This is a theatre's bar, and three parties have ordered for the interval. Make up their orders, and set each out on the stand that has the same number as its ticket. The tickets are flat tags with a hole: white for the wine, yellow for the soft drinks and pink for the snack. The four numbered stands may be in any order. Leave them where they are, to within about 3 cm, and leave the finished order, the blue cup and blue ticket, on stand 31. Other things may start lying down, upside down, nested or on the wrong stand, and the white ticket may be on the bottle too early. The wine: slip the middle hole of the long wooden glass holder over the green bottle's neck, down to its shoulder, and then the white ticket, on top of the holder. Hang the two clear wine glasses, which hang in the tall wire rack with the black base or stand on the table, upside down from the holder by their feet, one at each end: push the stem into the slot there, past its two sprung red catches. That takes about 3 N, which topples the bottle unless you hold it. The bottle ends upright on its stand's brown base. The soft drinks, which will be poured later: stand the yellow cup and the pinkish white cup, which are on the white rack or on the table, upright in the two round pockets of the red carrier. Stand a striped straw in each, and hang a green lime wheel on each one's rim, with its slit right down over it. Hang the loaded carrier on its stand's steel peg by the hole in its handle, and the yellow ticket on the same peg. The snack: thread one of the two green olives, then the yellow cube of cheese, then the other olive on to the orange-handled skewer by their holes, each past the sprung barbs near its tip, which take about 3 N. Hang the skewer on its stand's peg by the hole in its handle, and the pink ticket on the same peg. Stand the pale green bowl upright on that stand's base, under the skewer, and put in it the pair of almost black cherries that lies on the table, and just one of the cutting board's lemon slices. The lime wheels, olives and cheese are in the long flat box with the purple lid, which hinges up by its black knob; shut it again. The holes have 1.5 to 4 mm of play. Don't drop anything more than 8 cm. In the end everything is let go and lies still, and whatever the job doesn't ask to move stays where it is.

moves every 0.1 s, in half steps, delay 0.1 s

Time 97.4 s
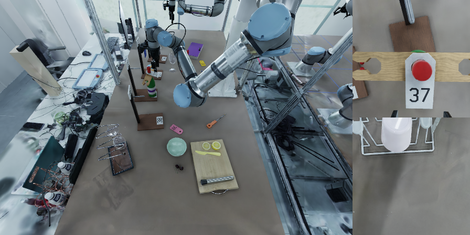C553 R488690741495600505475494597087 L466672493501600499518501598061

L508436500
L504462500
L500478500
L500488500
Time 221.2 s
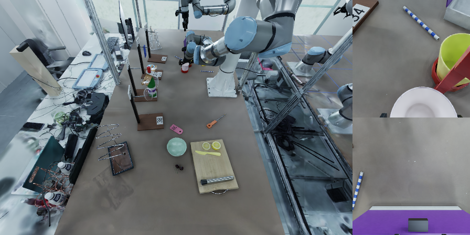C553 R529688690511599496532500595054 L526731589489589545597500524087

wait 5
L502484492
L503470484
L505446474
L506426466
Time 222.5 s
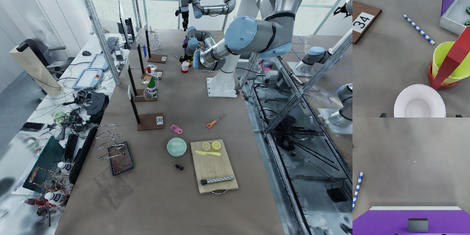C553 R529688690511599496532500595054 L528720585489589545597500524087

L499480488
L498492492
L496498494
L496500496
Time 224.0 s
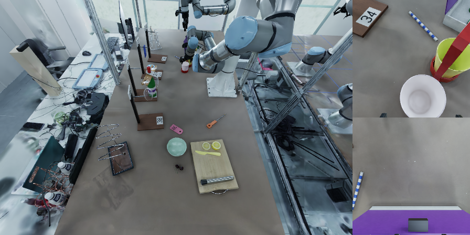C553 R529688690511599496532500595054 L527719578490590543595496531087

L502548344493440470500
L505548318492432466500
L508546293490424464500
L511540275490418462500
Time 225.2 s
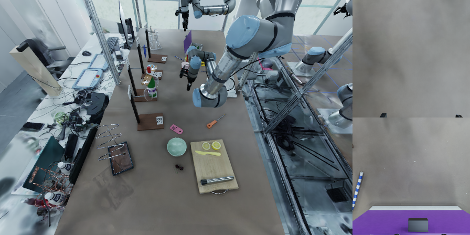C553 R529688690511599496532500595054 L533728503495597524524477594087

L534466332491438482500
L529468364491450486500
L521476403496464490500
L515482439496478494500
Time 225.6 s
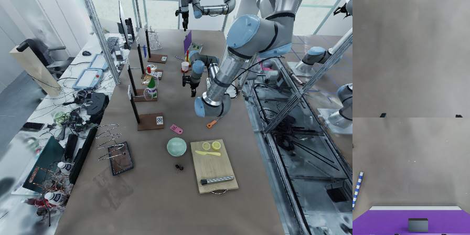C553 R529688690511599496532500595054 L537724482497598519496481598087

L508490466498486496500
L505494484500494498500
L504496494
hold
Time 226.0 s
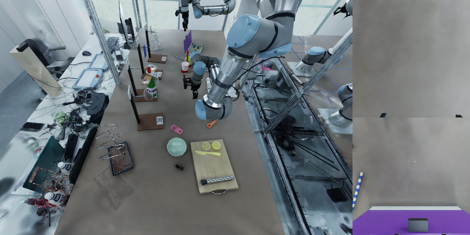C553 R529688690511599496532500595054 L538723476498598518488482598087

hold
L504502494500496500500
L515514475498488498500
L529530446496478494500
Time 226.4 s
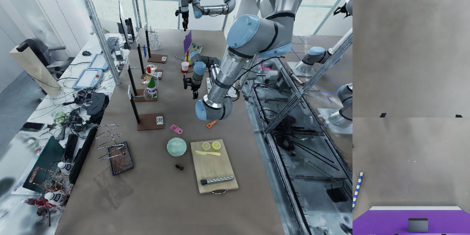C553 R529688690511599496532500595054 L538723475498598518488482598087

L548548414494464492500
L566562381491452488500
L579568352487442489500
L588566329487434489500
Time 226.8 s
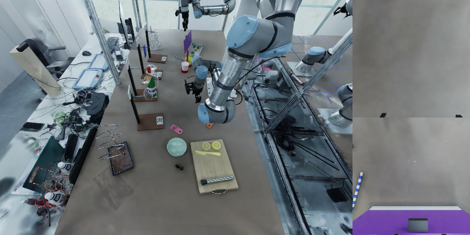C553 R529688690511599496532500595054 L543728466498599515474485595087

L591560317485428489500
L589548313486428491500
L583536320486430491500
L572526336488436493500
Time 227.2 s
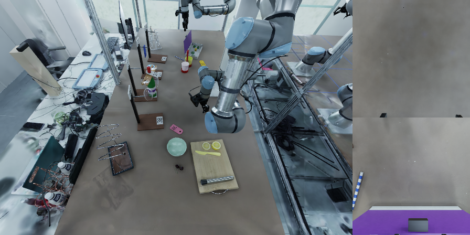C553 R529688690511599496532500595054 L554735445500600509447492584087

L559516363490448494500
L543508398492460496500
L527504435494474498500
L516502463496486500500
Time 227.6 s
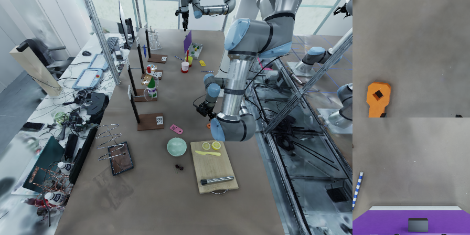C553 R529688690511599496532500595054 L561738427501600504429498570087

L509502482498494500500
L504502492
L502502498
hold
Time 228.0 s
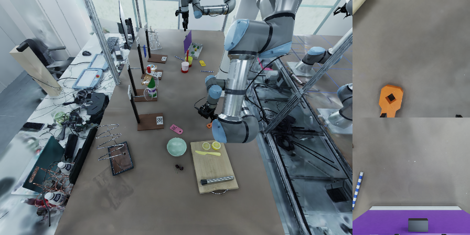C553 R529688690511599496532500595054 L563738424501600503426499567087

hold
L504500494500496500500
L511500473498490500500
L519498445496478500500
L530494412492466498500
L538488382490454498500
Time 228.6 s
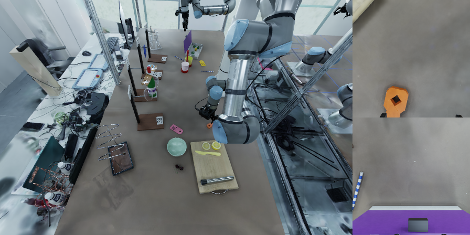C553 R529688690511599496532500595054 L564738421501600502423499564087

L541478358488444501500
L542468342486436501500
L540458336486432503500
L534448338486430505500
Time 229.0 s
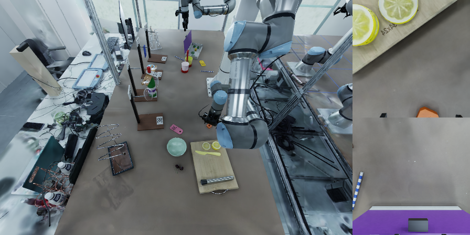C553 R529688690511599496532500595054 L570735402501600497409502542087

L527444351486434507500
L519442367488440507500
L513448391490450506500
L506458422494462504500
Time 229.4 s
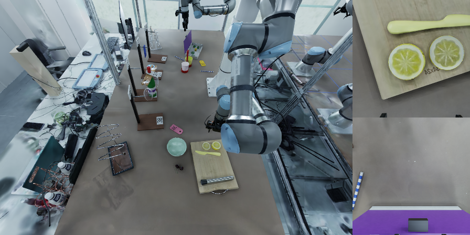C553 R529688690511599496532500595054 L573730386500600492402502519087

L504472450496476502500
L501482472498486502500
L501490486498492500500
L500494494
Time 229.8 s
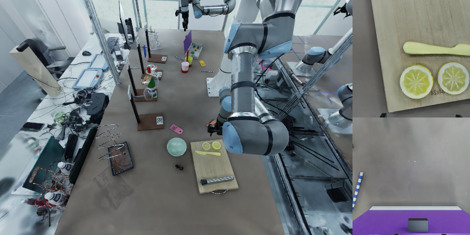C553 R529688690511599496532500595054 L573726379500600490400500507087

L500498496
hold
hold
hold
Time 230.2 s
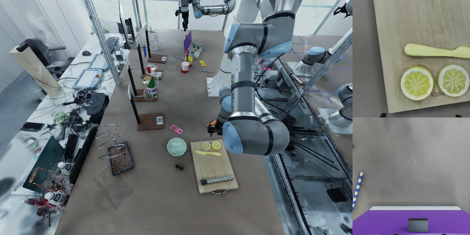C553 R529688690511599496532500595054 L573725378500599490400501505087

hold
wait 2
L502508492500502500487
L501516482500502500487
L503522474500502500487
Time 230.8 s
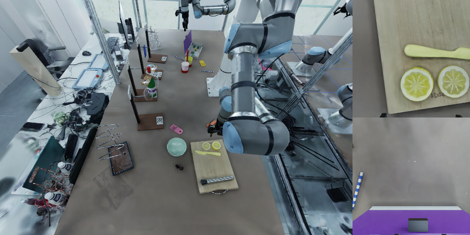C553 R529688690511599496532500595054 L573725378500599489400501505087

L501518476
L503520476
L501522476
L501524476
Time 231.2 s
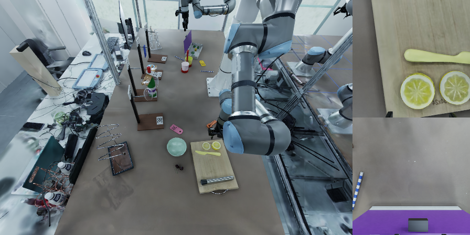C553 R529688690511599496532500595054 L573728375500599489400501506074

L501524476
L501522478
L503520480
L503520482
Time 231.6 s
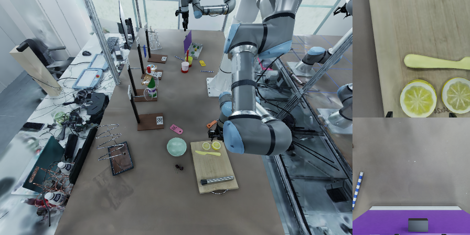C553 R529688690511599496532500595054 L573730372500599489400501506074

L501518484
L501516484
L501512488
L502512490
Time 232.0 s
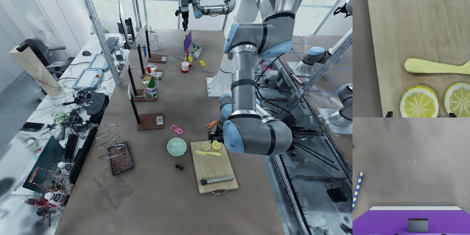C553 R529688690511599496532500595054 L574733370500599489400501506074

L500512494
L500512496
L500512496
L500512500
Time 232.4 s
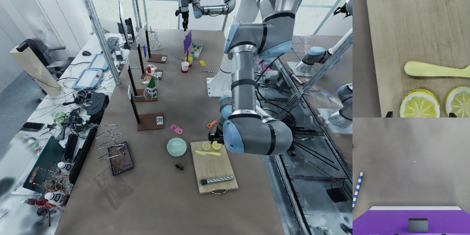C553 R529688690511599496532500595054 L574734369500599489400501506074

L500512502
L500512502
L500510502
L500510502
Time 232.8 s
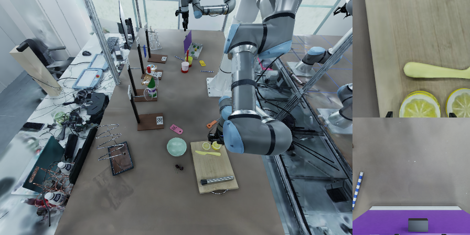C553 R529688690511599496532500595054 L574735369500599489400501506074

L500510502
L502510502
L502510502
L502510502
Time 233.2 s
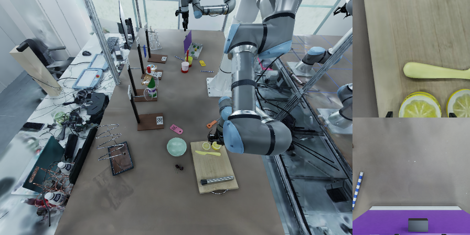C553 R529688690511599496532500595054 L574736368500599489400501506074

L502510502
L500510502
L500508502
L500506502
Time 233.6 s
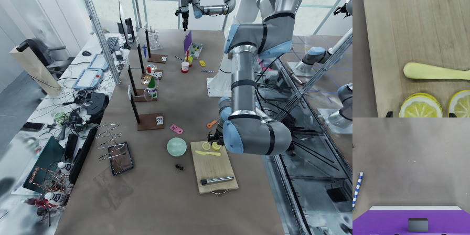C553 R529688690511599496532500595054 L574737368500599489400501506074

L500504502
hold
hold
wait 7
L500498500500500500460
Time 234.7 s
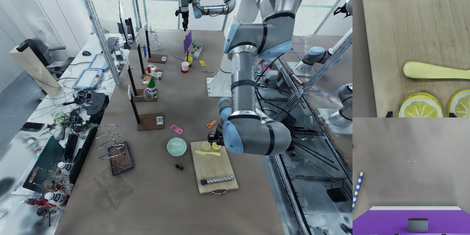C553 R529688690511599496532500595054 L574738369500599489400501506074

L500498500500500500460
L500498500500500500460
hold
L500498498500500500460
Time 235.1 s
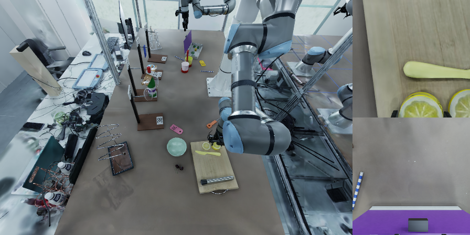C553 R529688690511599496532500595054 L574738369500599490400501506059

L500500498500500500460
L500500498500500502460
L500500498500500502460
hold
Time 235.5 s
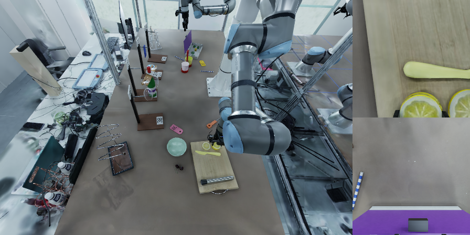C553 R529688690511599496532500595054 L574738369500599489400501506056

hold
hold
hold
L500476500
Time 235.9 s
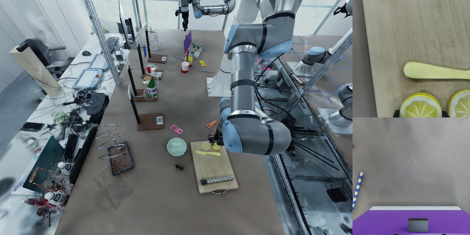C553 R529688690511599496532500595054 L574738368499599490400500506056

L500452500
L490412500
L482378499
L454362496
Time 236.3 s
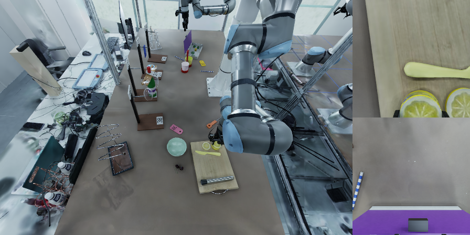C553 R529688690511599496532500595054 L574733369499599490400500506056

L430354493
L409356490
L397360489
L404376495
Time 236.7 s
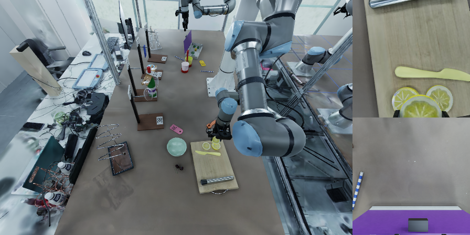C553 R529688690511599496532500595054 L566716368499599489400500506056

L412392496
L436422499
L458450498
L478472499
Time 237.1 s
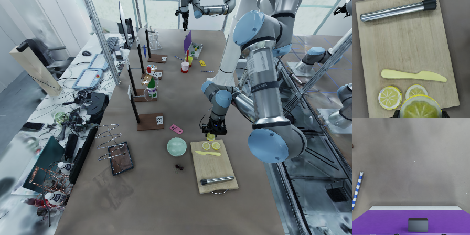C553 R529688690511599496532500595054 L555703367499599489400500506056

L488486501
L494494500
hold
hold
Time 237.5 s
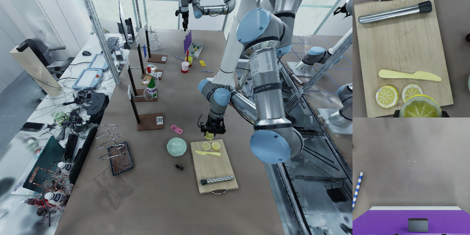C553 R529688690511599496532500595054 L553700367499599490400500506056

hold
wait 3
L492510500500502500490
L466532500496512502490
L426562500492526504490
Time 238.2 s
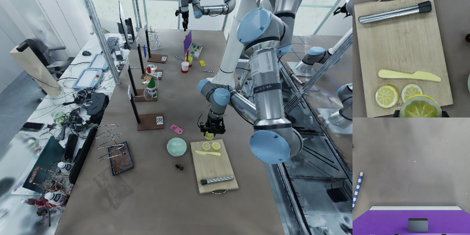C553 R529688690511599496532500595054 L553701367499599489400500506056

L380590500486540509490
L338612502483554511490
L308620503479562511490
L292616506474566509490
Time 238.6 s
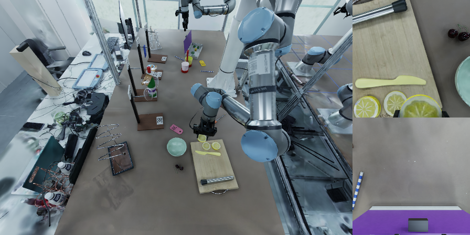C553 R529688690511599496532500595054 L541710367495599485402498521056

L294602506472564507490
L314582507474558505490
L354558505480544503490
L402534505486530503490
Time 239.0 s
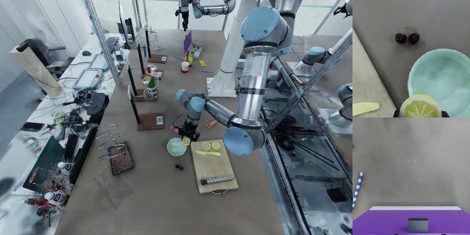C553 R529688690511599496532500595054 L517723368486596477411498546056

L442518503492518500490
L468508502496510500490
L484504499
L492502498
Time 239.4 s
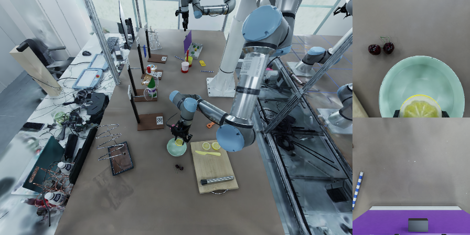C553 R529688690511599496532500595054 L508727368484595475416500555056

L496500498
hold
hold
hold
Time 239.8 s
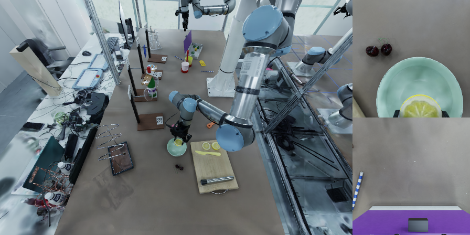C553 R529688690511599496532500595054 L507727368484595475417500555056

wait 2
L498510496
L496522492
L494530490
L493538486
L493542486
L491544486
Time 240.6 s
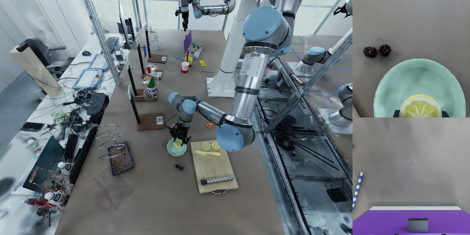C553 R529688690511599496532500595054 L506730367483595475417500555056

L491546486
L491546486
L491546486
L491546484
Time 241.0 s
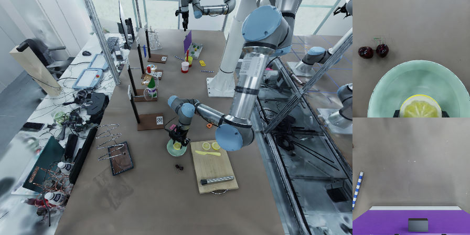C553 R529688690511599496532500595054 L505735365483595475417500555056

L491544486
L494534490500500500514
L496522494500500500509
L498514498500500500509
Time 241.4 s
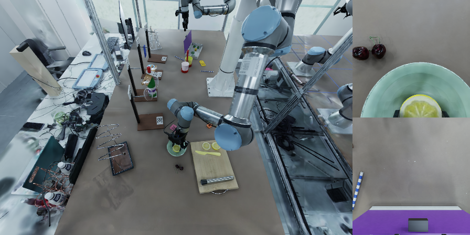C553 R529688690511599496532500595054 L504740363483595475417500555056

L500508500500500500509
L502504500500500500508
hold
hold
